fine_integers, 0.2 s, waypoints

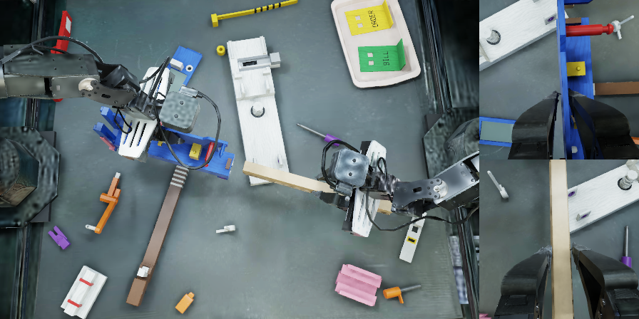R -63 -133 113, 22 67 -71, 95 -32 0, 18. L 31 109 141, -15 -47 -87, -95 32 -1, 5. Camera -199 8 874, 24 0 -97, -4 -100 -1
-6310,-13296,11339,-20701,-14886,-8512,1802,3133,10892,14068,15740,-21899,4201,450

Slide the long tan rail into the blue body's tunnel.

-6300,-13288,11334,-20701,-14886,-8505,0,3229,10663,14241,15724,-21858,4260,0
